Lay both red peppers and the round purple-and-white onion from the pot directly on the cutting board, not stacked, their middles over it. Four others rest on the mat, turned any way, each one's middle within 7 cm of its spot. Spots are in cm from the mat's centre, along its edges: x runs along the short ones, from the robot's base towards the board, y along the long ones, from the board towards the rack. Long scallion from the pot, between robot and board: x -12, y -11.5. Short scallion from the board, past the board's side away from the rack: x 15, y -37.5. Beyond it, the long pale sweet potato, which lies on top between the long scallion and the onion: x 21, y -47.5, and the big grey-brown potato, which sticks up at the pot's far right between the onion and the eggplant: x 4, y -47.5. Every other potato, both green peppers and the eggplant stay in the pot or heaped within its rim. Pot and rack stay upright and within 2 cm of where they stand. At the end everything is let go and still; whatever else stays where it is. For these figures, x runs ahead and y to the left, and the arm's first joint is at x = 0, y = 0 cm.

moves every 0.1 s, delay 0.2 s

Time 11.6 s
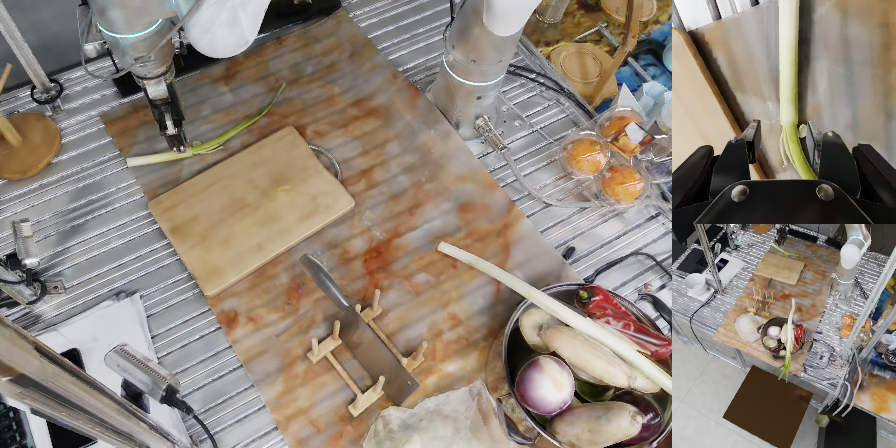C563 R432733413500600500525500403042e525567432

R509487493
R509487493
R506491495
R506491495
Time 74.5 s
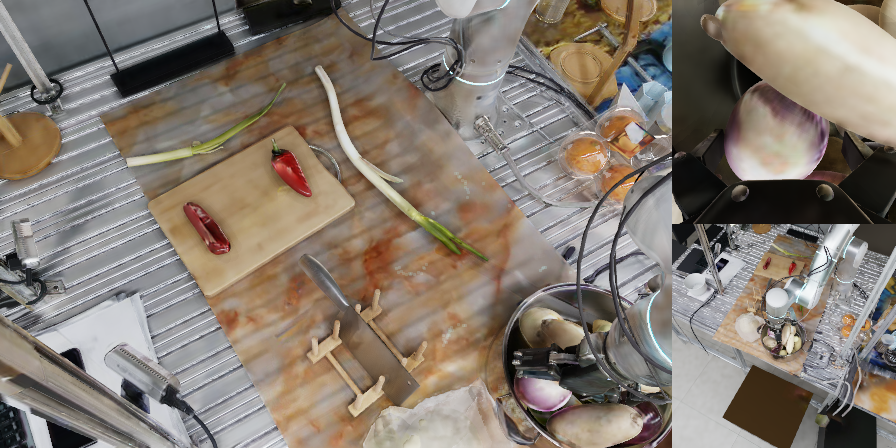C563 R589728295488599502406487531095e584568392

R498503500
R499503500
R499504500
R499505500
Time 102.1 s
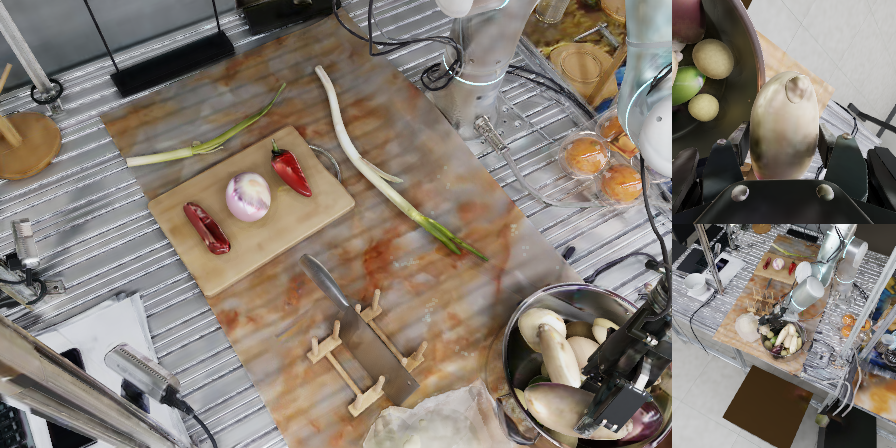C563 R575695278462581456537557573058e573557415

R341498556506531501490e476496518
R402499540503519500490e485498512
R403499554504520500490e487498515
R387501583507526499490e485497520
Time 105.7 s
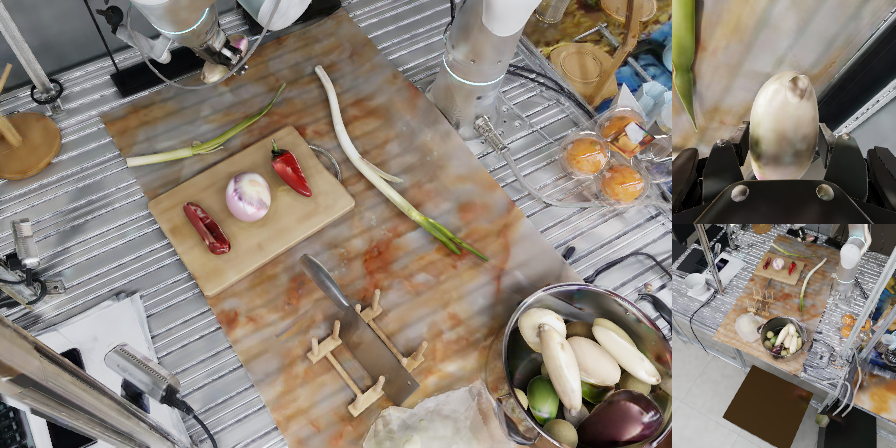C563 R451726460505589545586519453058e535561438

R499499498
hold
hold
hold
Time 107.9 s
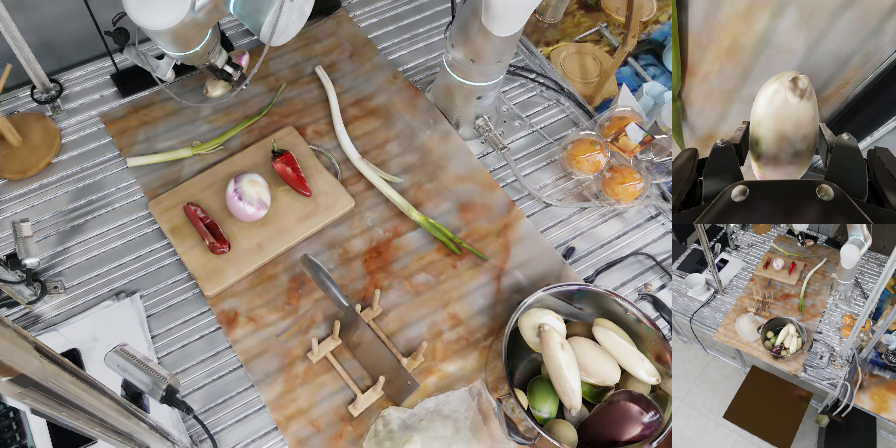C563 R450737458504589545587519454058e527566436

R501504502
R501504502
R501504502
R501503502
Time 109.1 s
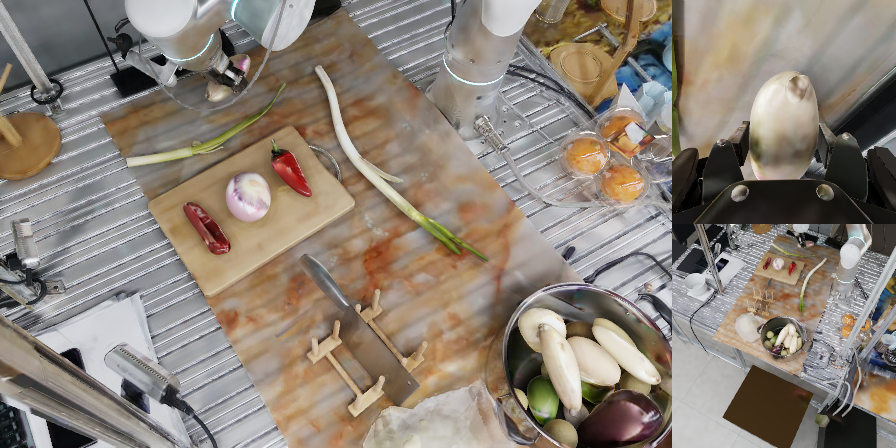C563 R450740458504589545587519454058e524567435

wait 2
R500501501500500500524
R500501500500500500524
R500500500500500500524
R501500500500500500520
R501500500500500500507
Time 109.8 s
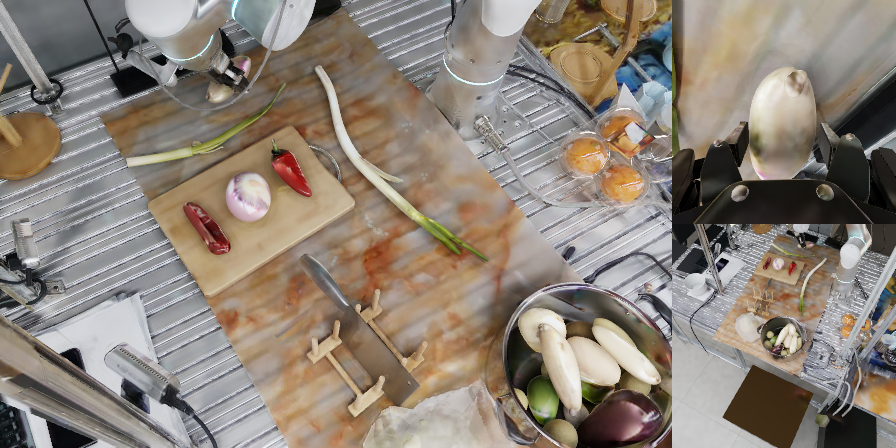C563 R450740458504589545587519454076e524567435

hold
hold
hold
hold
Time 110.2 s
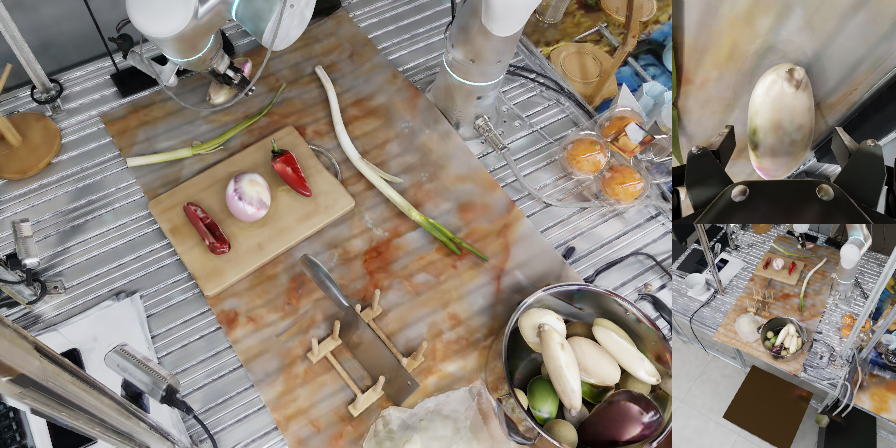C563 R450740458504589545587519454082e525567435

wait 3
R499495497
R499490495
R498486491
R497487489
R497486490
R498486492
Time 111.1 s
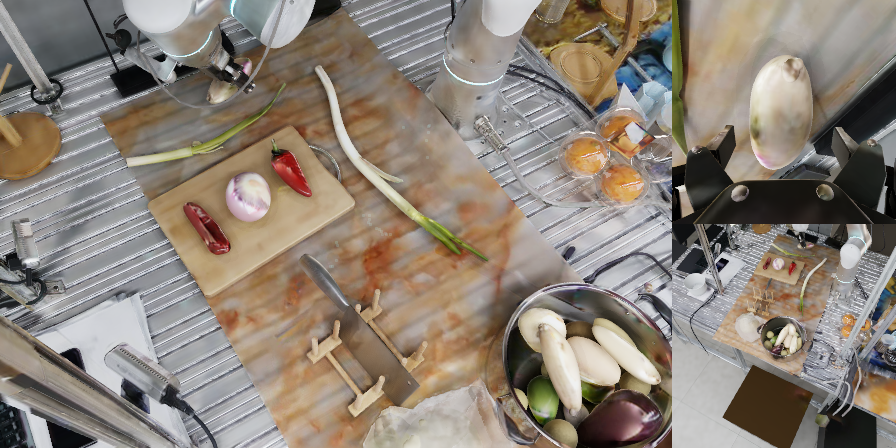C563 R450736457505589545586519453082e527565435

R497485492
R497485491
R498484491
R498486491
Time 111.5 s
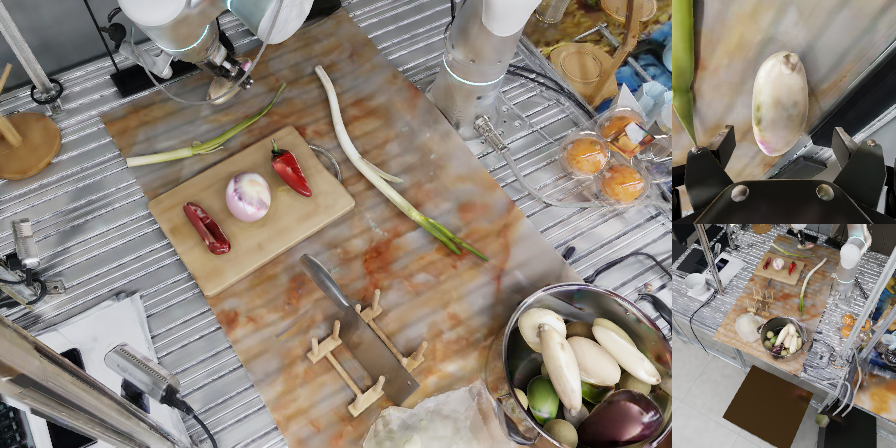C563 R450730455505589545586519453082e531563436

R498486493
R498486495
R498484495
R498484495
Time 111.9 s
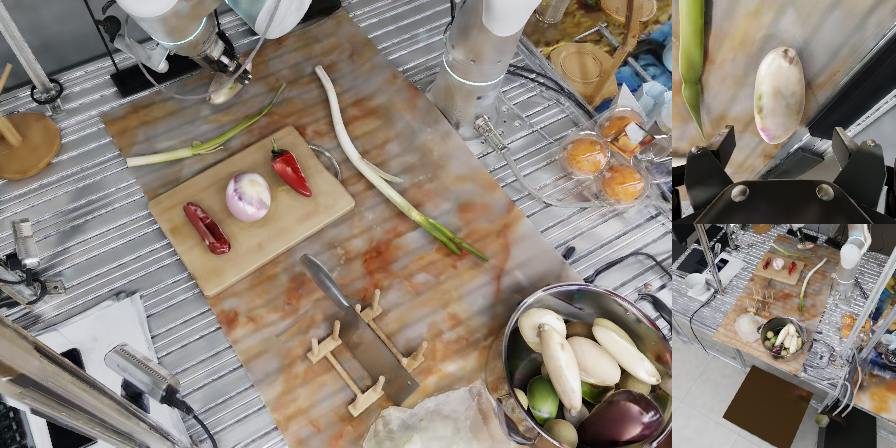C563 R450725454505589545587519454082e534562437

R498489495
R498489496
R500487497
R498490497
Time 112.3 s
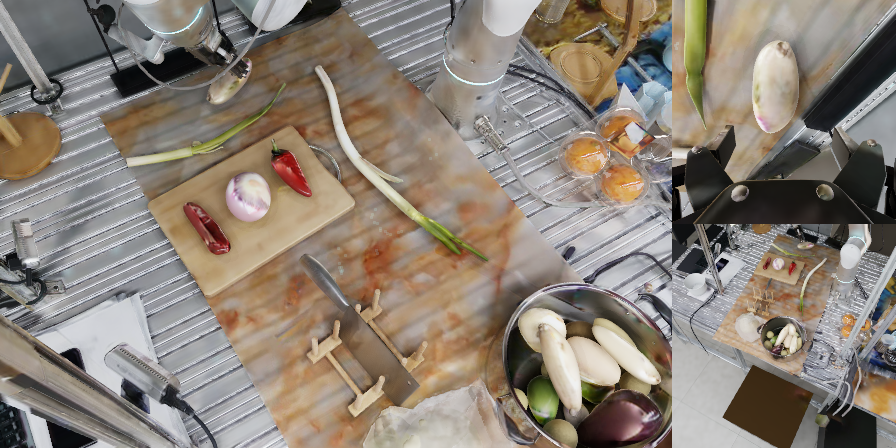C563 R450720454505589545587519454082e538560438

R498495496
R500499497
R501500497
R501500498
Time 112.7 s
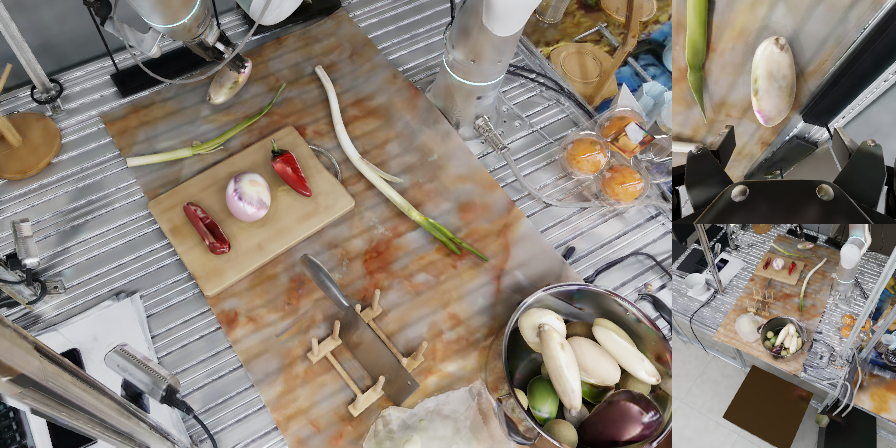C563 R449718453504589545586519454082e539560439

R501500498
R500500498
R501501498
R501501498
R501501498
R501501498
R501501498
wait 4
R499500494e500500499
R499500476498498500500e500500494
R499499449496495500500e501501488
R501498422494493500500e502501481
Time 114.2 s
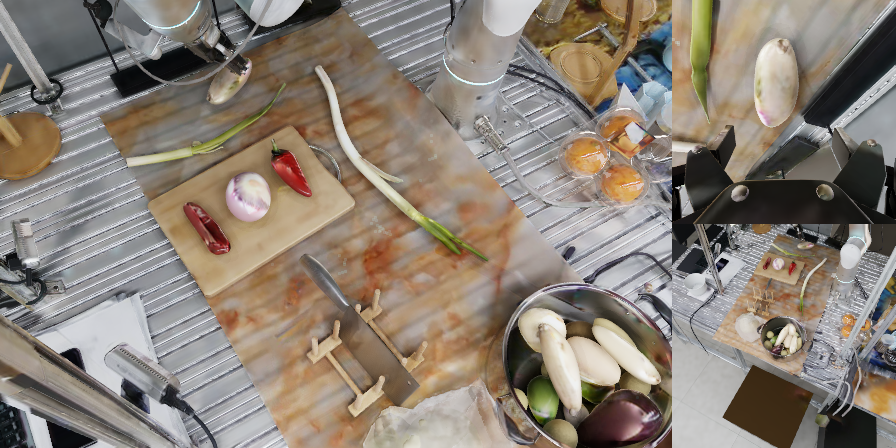C563 R450718450505590544587518454082e539560437

R507497398492491499500e503501476
R518497379491489498500e505502471
R534496364490487497500e509502468
R554495353489485496500e514502466
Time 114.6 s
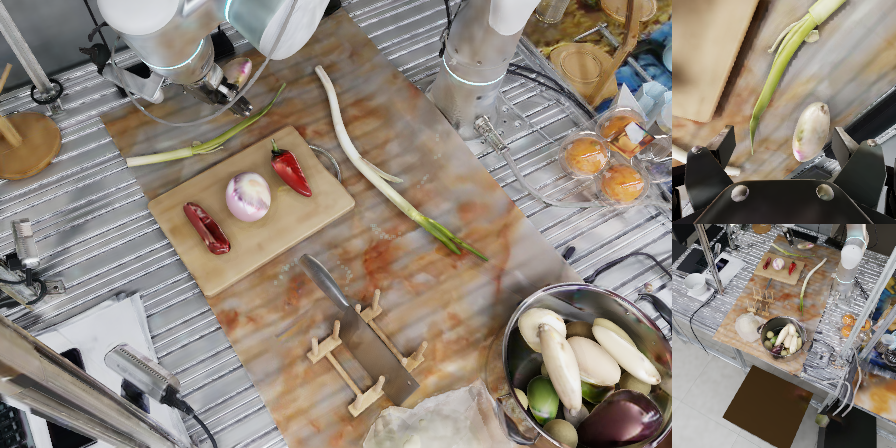C563 R455718414503594535591512461082e541560429

R576493350489484494500e519502465
R552494407494489496500e513501478
R564492411493488496500e515501479
R598492399492488492500e522501476
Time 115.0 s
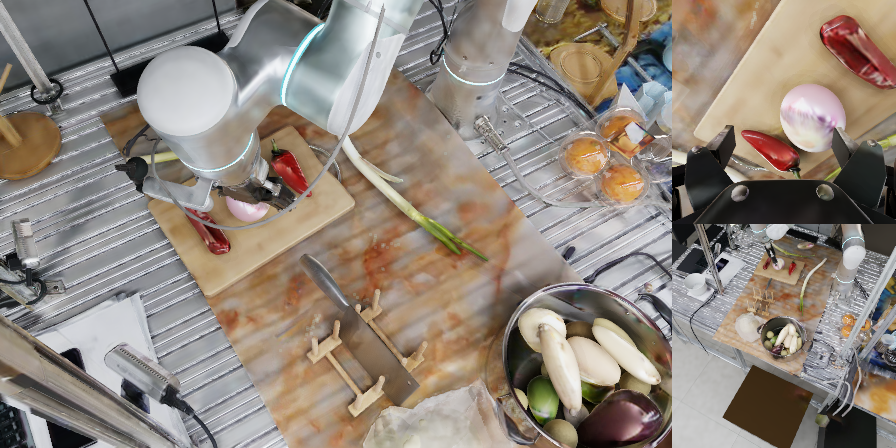C563 R479717362505597523598500478082e546561417

R577493421494489494500e517501481
R588490425494487493500e519502482
R616488428494488490500e525502481
R590490444495488493500e520501486
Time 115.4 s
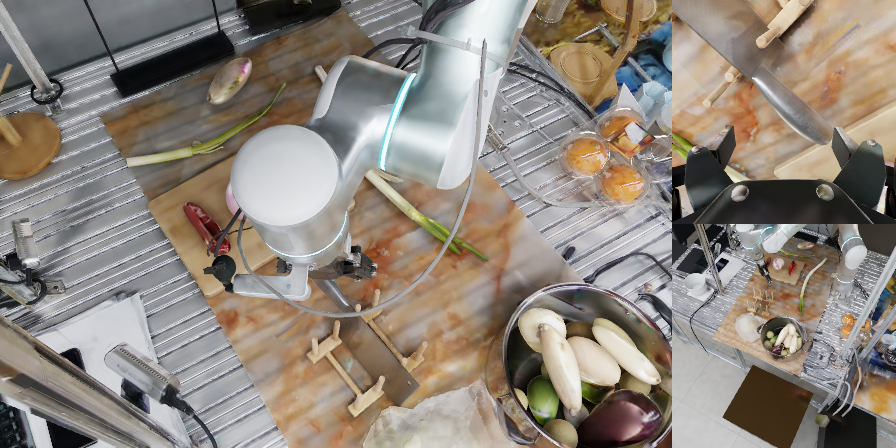C563 R510715332513598515599488489082e553561410

R594488454496488493500e520501489
R609487460497490491500e523502488
R632484462496485489500e528502487
R617483474497486491500e525501492
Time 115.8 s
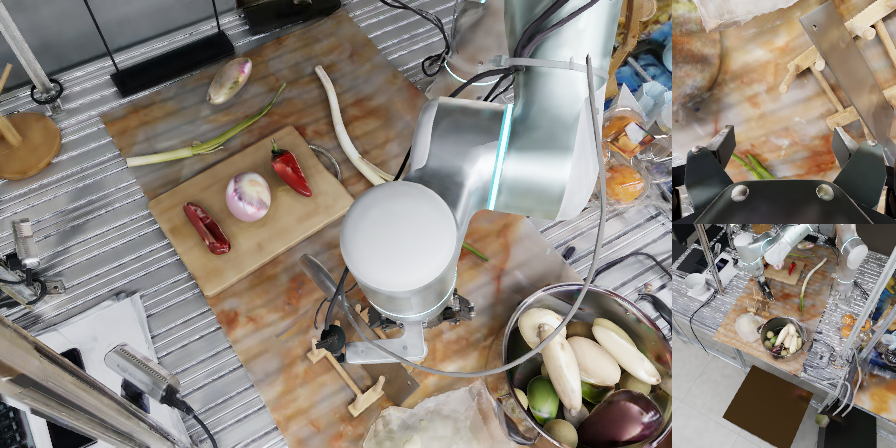C563 R553711311524596512597475506082e561562405

R582487486498491494500e519501494
R549492492499495496500e511501497
R518497497e505500499
R500499498
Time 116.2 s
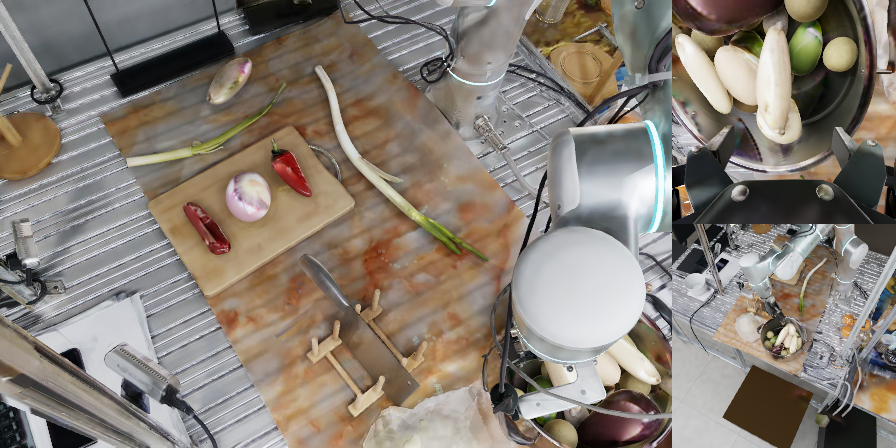C563 R590706304532594513592466521082e568562401

R497500499
R498500499
hold
hold
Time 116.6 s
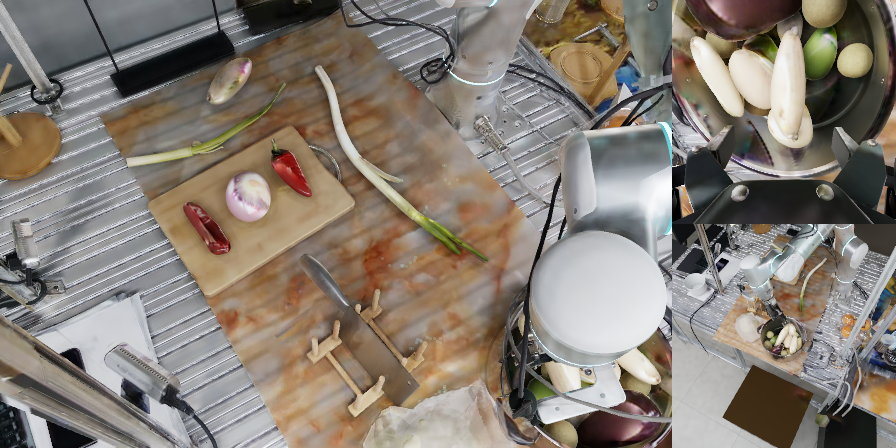C563 R591706303532594513592466521082e569563401

hold
R500506500500500500479
R501512500500500500479
R502516502500500500479
R502514503500500500495
R502514504
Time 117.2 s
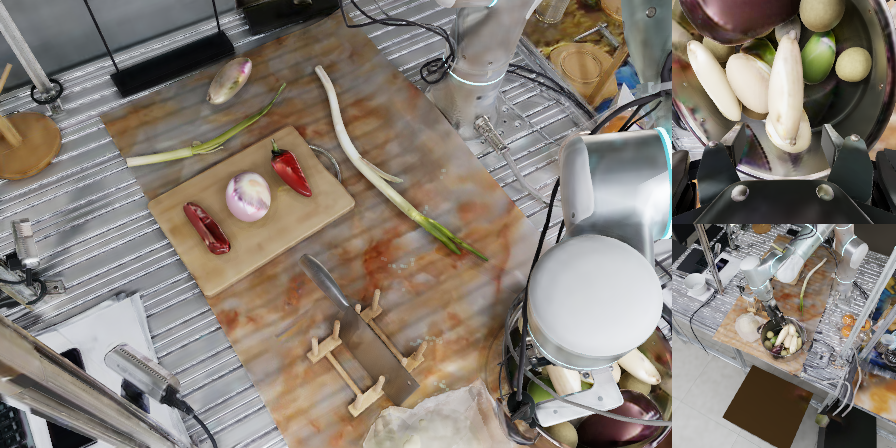C563 R591709303532594512592466521061e569563400

R503515503
R504516504
R505516504
R505515503
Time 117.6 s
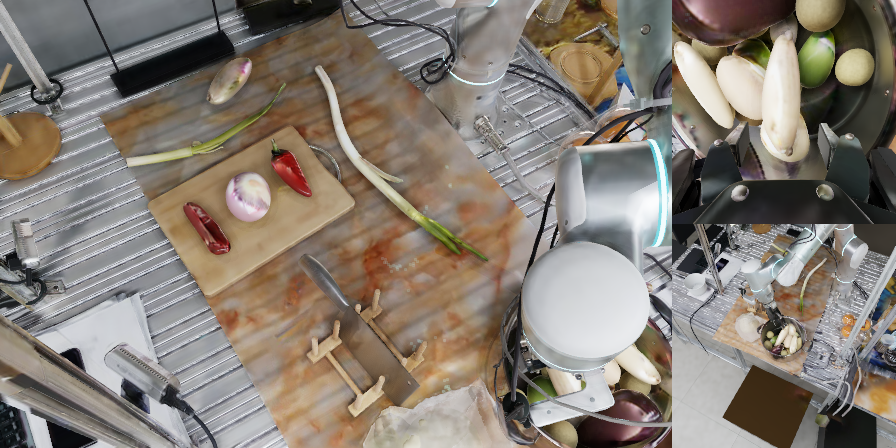C563 R591714303532594512592466521061e570564397

R504512503
R503511504
R504510503
R504510503
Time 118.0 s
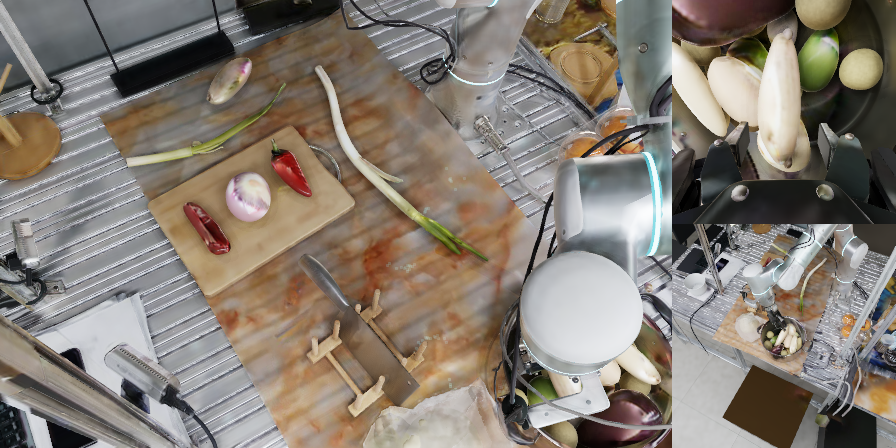C563 R593719303532594512592466521061e570565395

R504510504
R504509503
R504508503
R503506503
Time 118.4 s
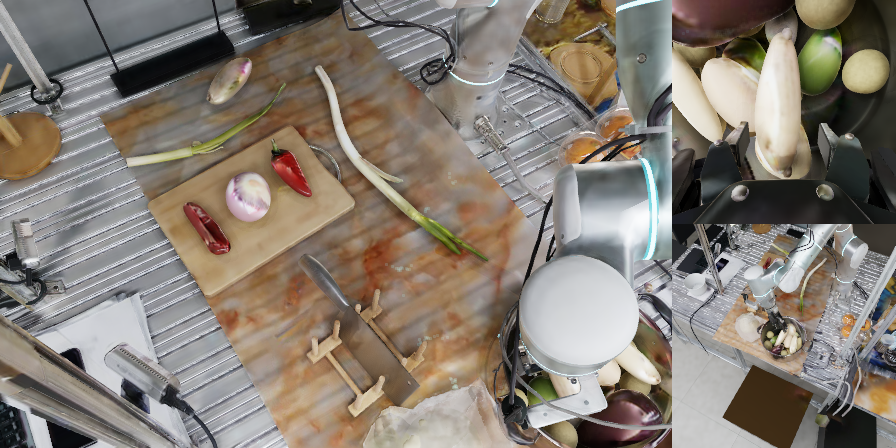C563 R594722304532594512592466521061e571566394

R503505502
R503505502
R503506502
R502506503
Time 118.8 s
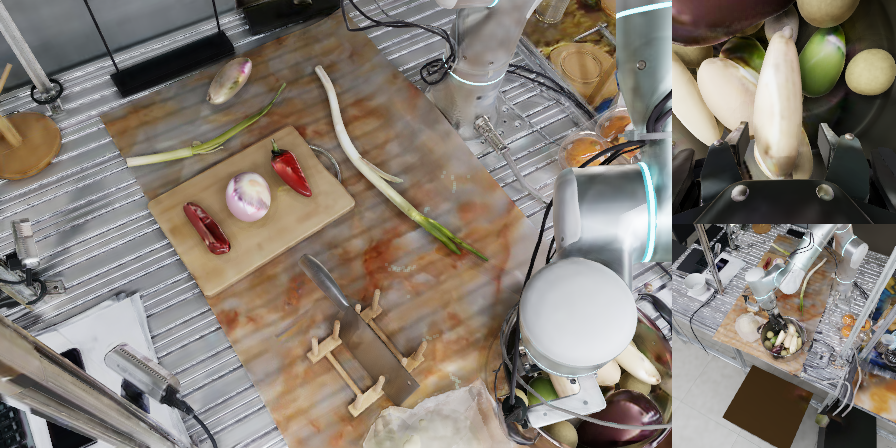C563 R595724304532594512592466521061e571567393

R502505502
R502504502
R502503501
R502503502
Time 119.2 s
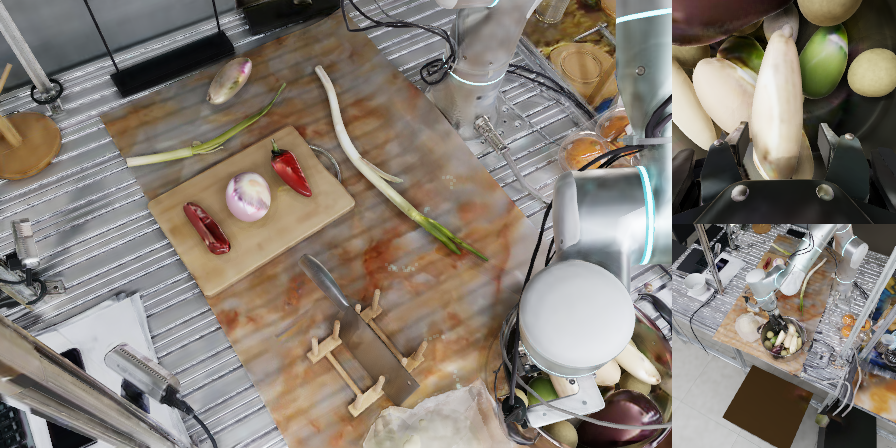C563 R595726304532594512592466521061e571567392

R502503502
R503504502
R503504502
R502503502
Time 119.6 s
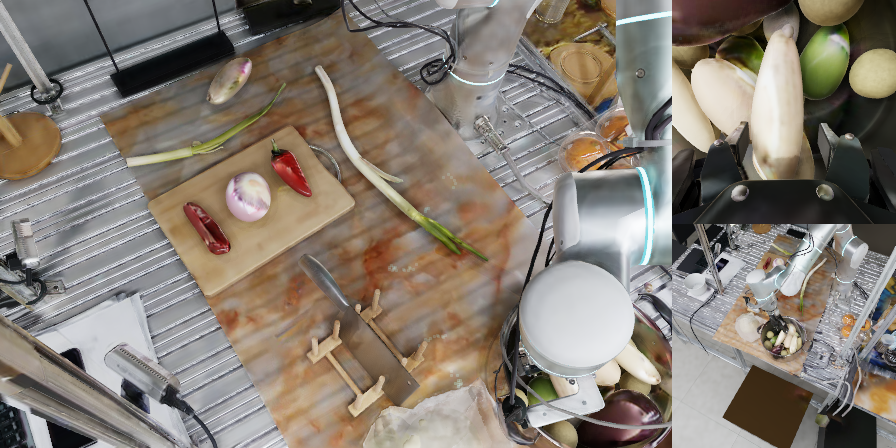C563 R595726305532594512592466521061e572567392

R502503502
R502504501
R502504502
R502504502
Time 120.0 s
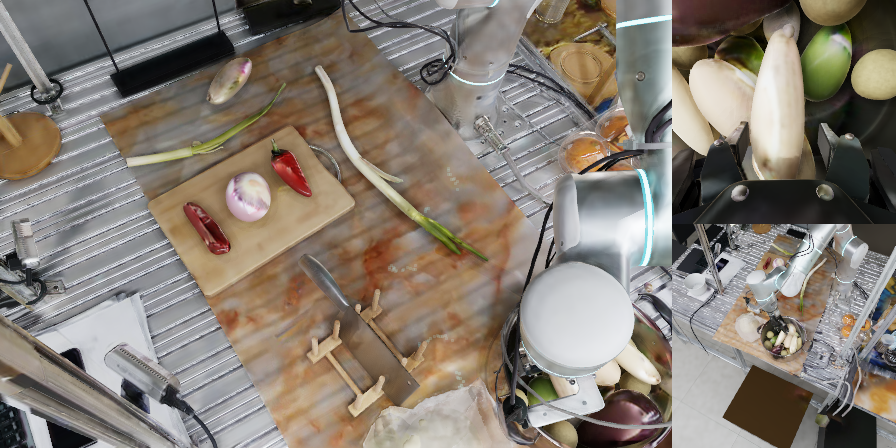C563 R596728305532594512592466521061e572568391

R502503502
R502502501
R501501501
hold
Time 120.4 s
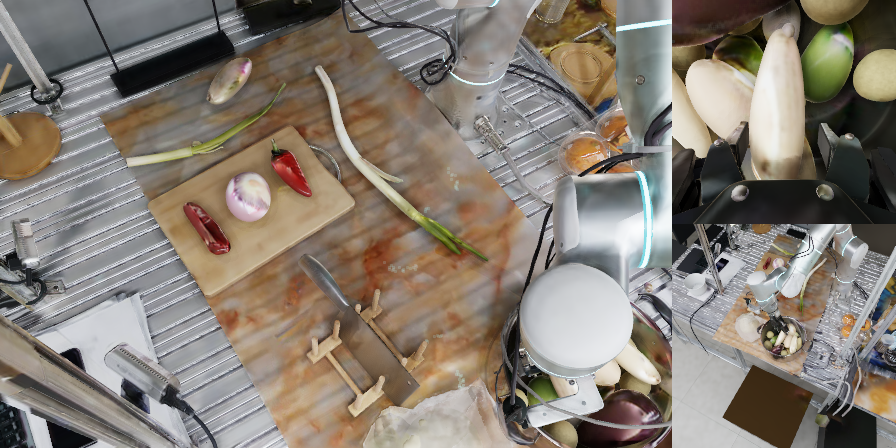C563 R596729305532594513592466521061e572568391

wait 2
R501500500500499500460
R500500500500500500460
R500500500500500500460
R499500500500500500460
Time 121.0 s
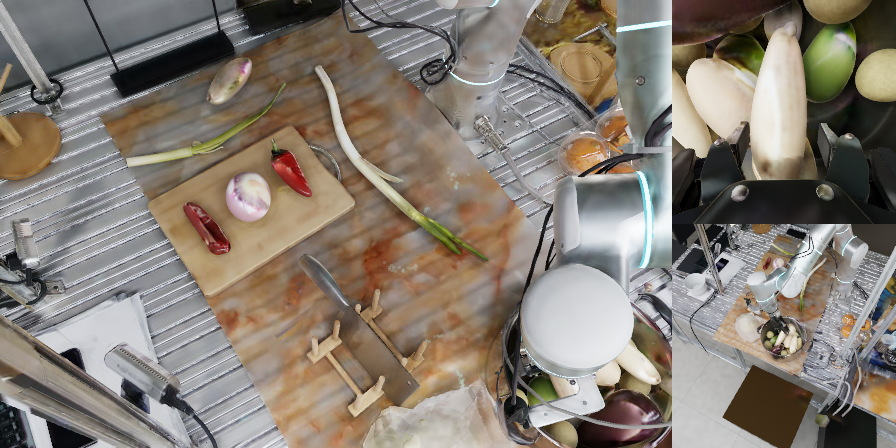C563 R597729305532594513591466521046e572568390

R499500500500500500460
R500500500500500500460
hold
hold
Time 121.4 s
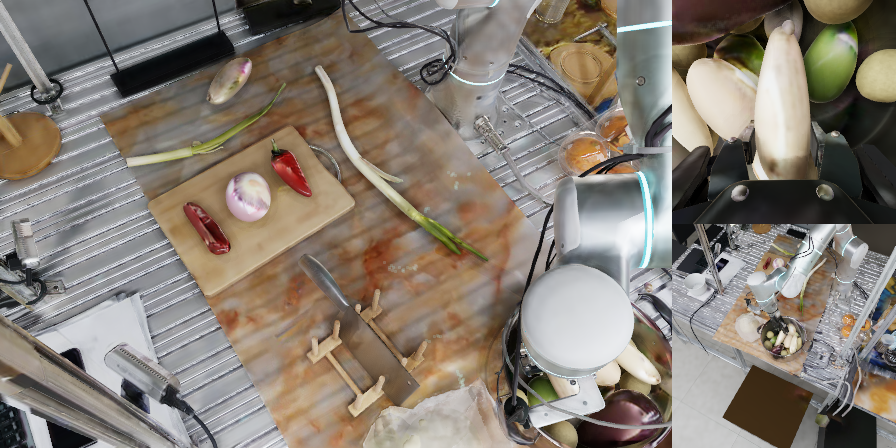C563 R596729305532594513591466521046e572568391

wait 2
R499494500
R499488500
R499483500
R498482497
R498485496
R497485496
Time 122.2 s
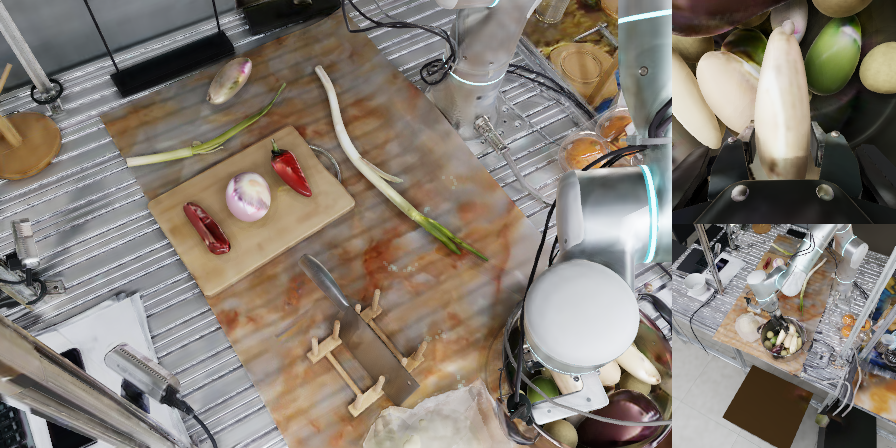C563 R597725306532594514591465521046e572567393

R497483497
R497481496
R497481495
R497481496
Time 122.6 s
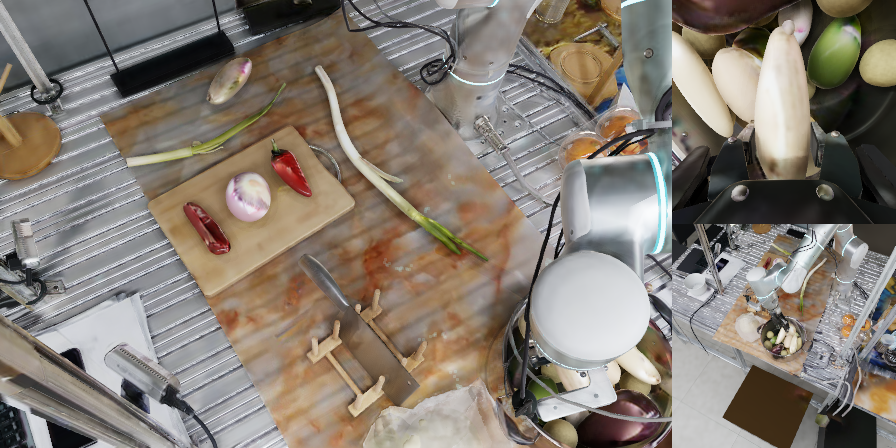C563 R597719307532594514591465521046e571565396

R496481496
R496481495
R496484495
R497484496
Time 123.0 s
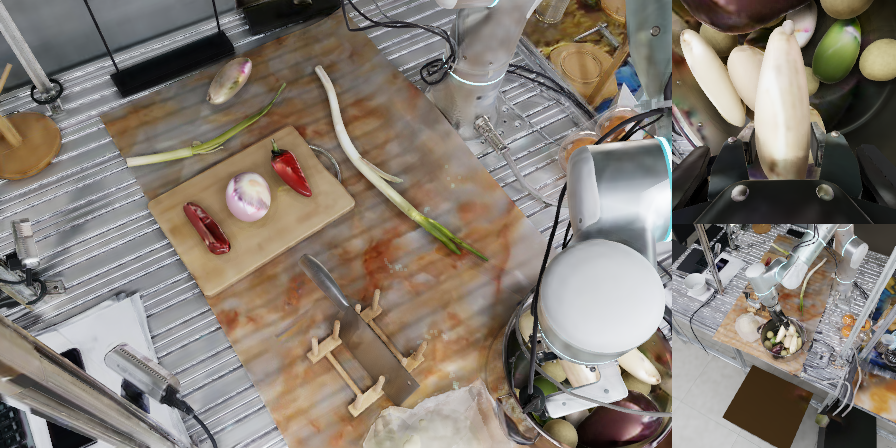C563 R597713307533594514591465521046e571563399

R497483497
R497481496
R496481495
R496481495
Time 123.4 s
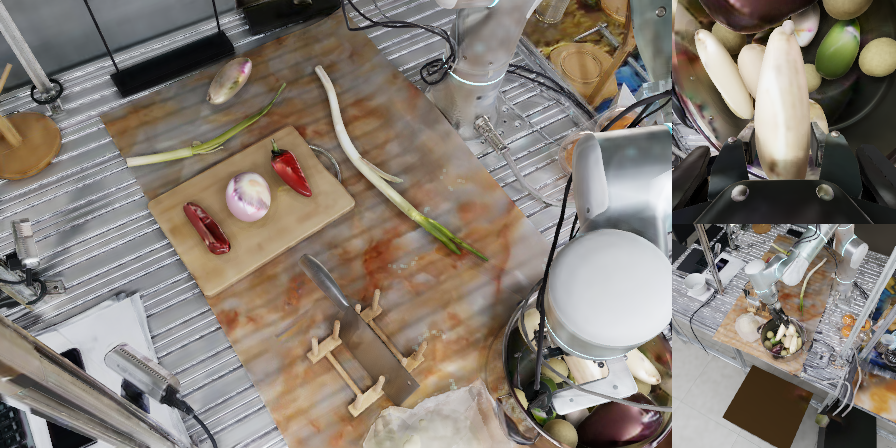C563 R597708307533594514591465521046e570562402

R496481495
R497481495
R497484496
R496484496
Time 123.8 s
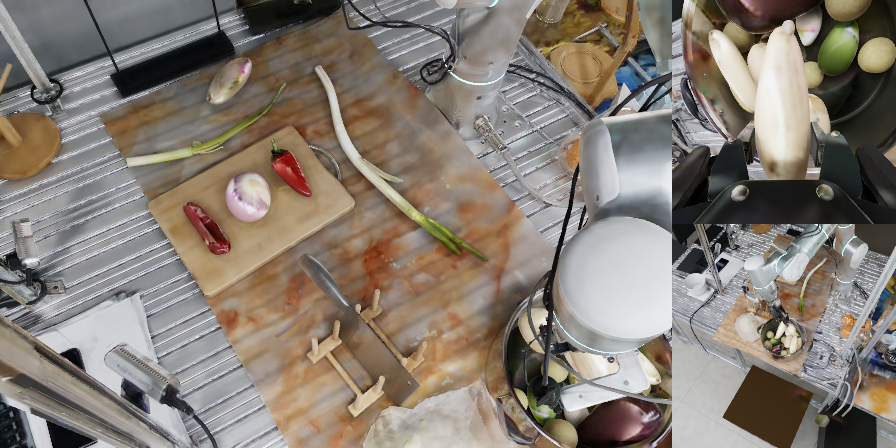C563 R597702307533594514591465521046e570561405

R496483497
R496481496
R497481495
R497481495
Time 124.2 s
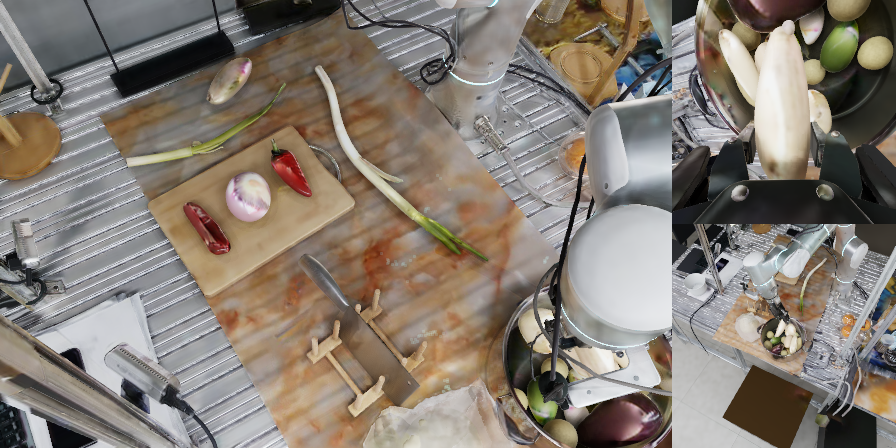C563 R596697307533594514591465521046e570560407

R497487496
R497486496
R496485497
R496484496
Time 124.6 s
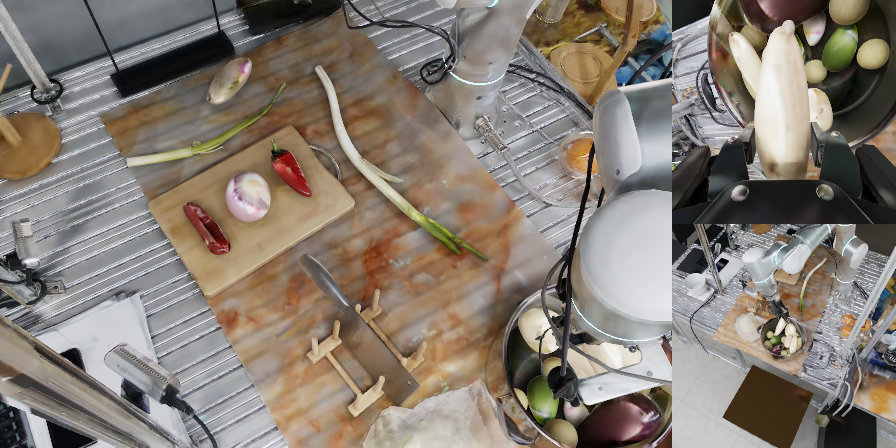C563 R597692307533594514591465521046e569559409

R496489495
R497494496
R497497498
R497498498
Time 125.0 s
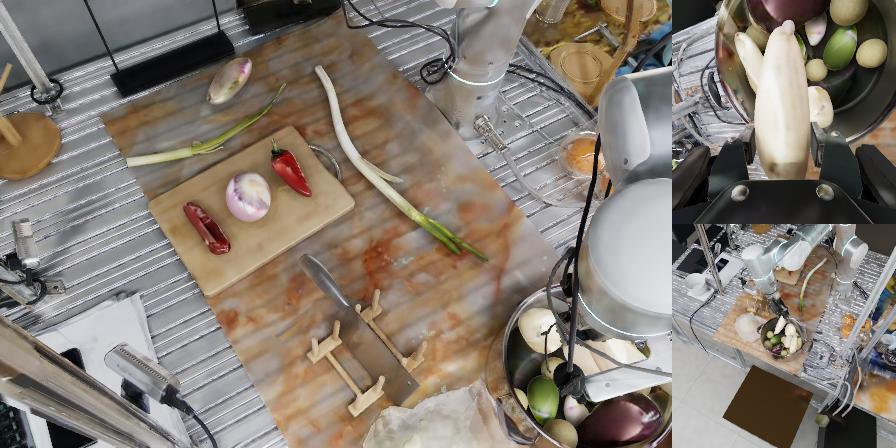C563 R596689306533594513591465521046e569559410

R497498498
R497498498
R497498498
R497498498
R497498498
R498498499
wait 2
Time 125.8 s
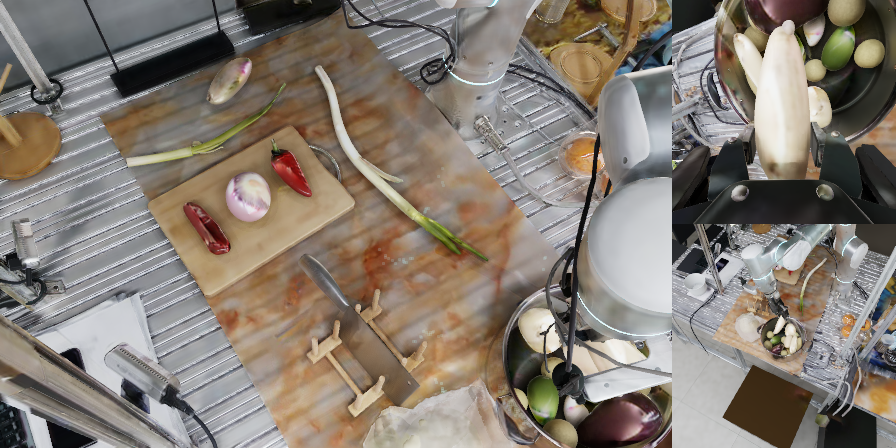C563 R596689306532594513591466521046e569559410

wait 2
R492500499500501501490e499500501
R468500495498505502490e494499505
R436500492496511502490e487497511
R401501495494516504490e482496519
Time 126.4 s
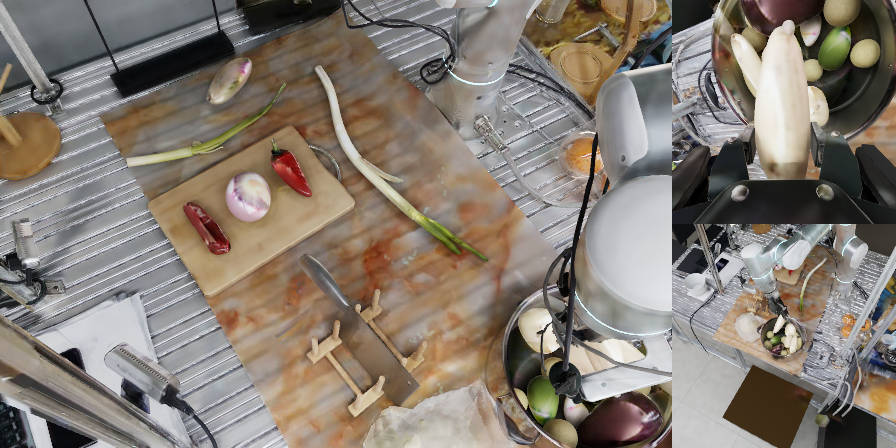C563 R591688304531594511592467520046e568558412

R373501504493521505490e480495525
R356501520493524506490e481494531
R342500539493526508490e484494536
R401501533496517505490e491496524
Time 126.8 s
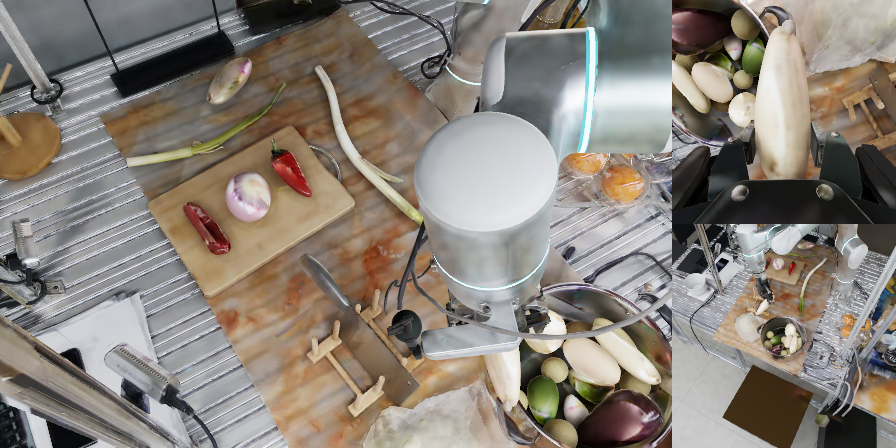C563 R546687304525597493597475499046e562557420

R403501546497518506490e495496526
R385499565495520508490e498496532
R409498556497517506490e499497524
R414499569498518506490e503497524
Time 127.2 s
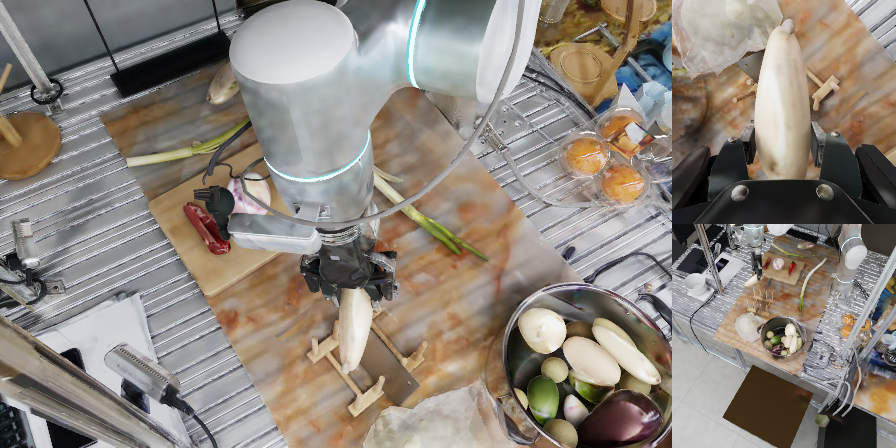C563 R499686321511597481595484475046e559555430

R410498583497518509490e507497527
R394495612498524510490e511497532
R415496613499522508490e514498527
R442498596499517507490e514498520
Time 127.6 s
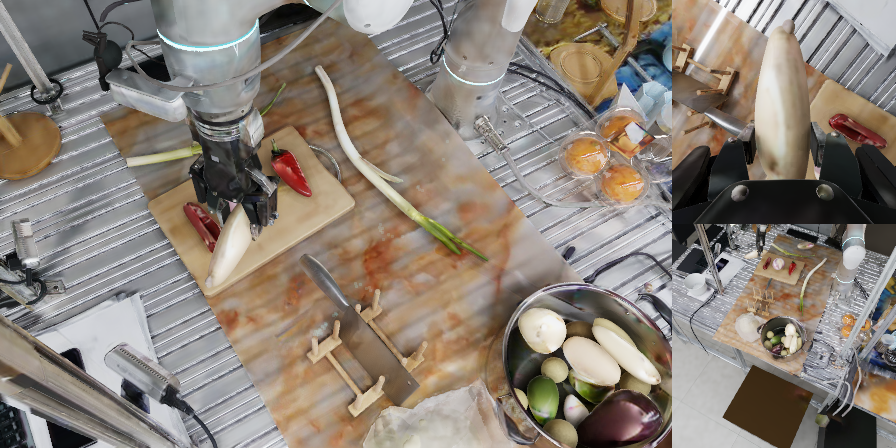C563 R461684353493597476587494450046e561554441

R464499572500512506490e513499514
R482500546501507503490e508499508
R495502520500503500490e503500503
R499501504
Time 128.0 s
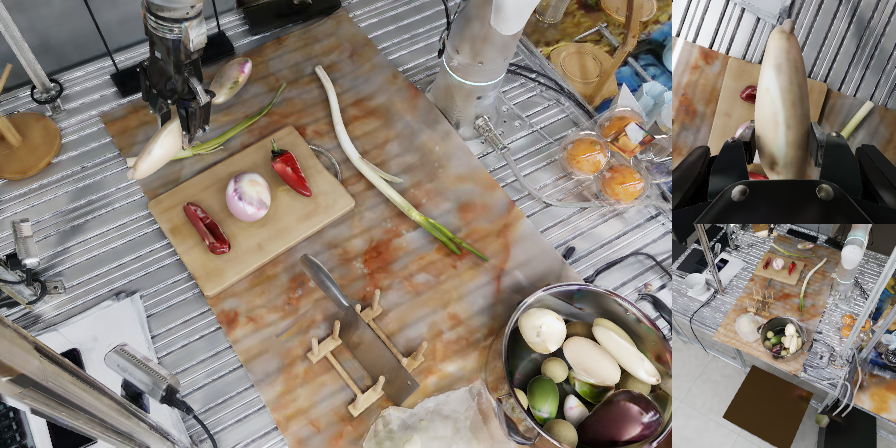C563 R444682383481596478576500436046e565553447

hold
hold
hold
hold
